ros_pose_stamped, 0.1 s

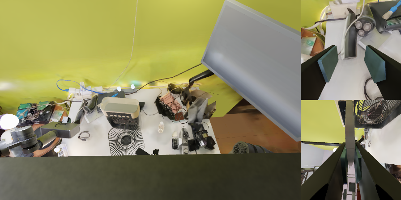R 216 53 174, 55 84 5, 8 1 -100, 8. L 416 450 64, 71 -8 -70, -11 -99 0, 47. Base. Camera 75 0 836, 53 0 -85, -1 -100 -1
right_pose: {position: {x: 0.2158, y: 0.0526, z: 0.1744}, orientation: {x: -0.665, y: 0.178, z: -0.227, w: 0.689}}
right_gripper: {position: 0.0080}
left_pose: {position: {x: 0.4163, y: 0.4505, z: 0.0638}, orientation: {x: 0.922, y: -0.052, z: 0.384, w: 0.019}}
left_gripper: {position: 0.0465}
base: {forward: 0.0000, left: 0.0000, turn_left: 0.000}

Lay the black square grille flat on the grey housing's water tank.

right_pose: {position: {x: 0.2233, y: 0.0779, z: 0.2292}, orientation: {x: -0.639, y: 0.125, z: -0.220, w: 0.726}}
right_gripper: {position: 0.0000}
left_pose: {position: {x: 0.4163, y: 0.4505, z: 0.0639}, orientation: {x: 0.922, y: -0.052, z: 0.384, w: 0.019}}
left_gripper: {position: 0.0457}
base: {forward: 0.0000, left: 0.0001, turn_left: 0.000}
